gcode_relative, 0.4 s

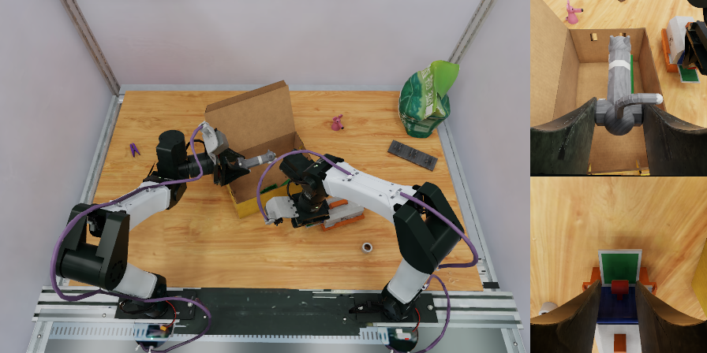R 230 -107 59, -4 13 -99, 95 32 1, 37. L 330 86 168, 33 -93 -15, -94 -34 2, 43. Camera -162 10 956, 50 2 -87, 1 -100 -1

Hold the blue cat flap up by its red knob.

T1 G91 G1 X-0.2 Y-0.2 Z-0.2 A0.0 B0.1 C0.3 S26.5
T2 G91 G1 X0.0 Y0.0 Z0.0 A0.0 B0.0 C0.0 S0.0
